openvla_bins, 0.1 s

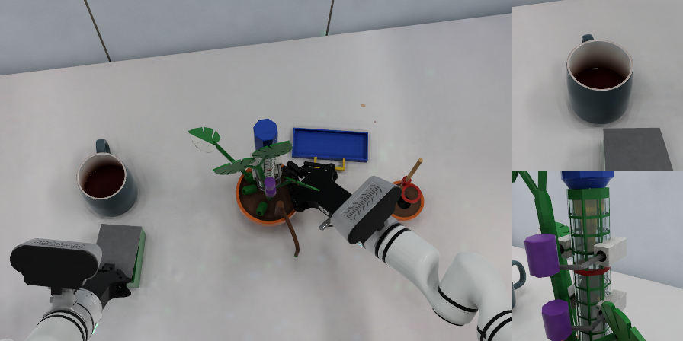R 53 -2 1033, -65 -49 58, 71 -66 24, 5. L -215 146 954, 4 -21 98, 100 7 -3, 0. Camera 1030, 0 -35 -94

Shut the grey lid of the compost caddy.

128 128 128 128 128 128 0 128 129 129 128 128 128 0
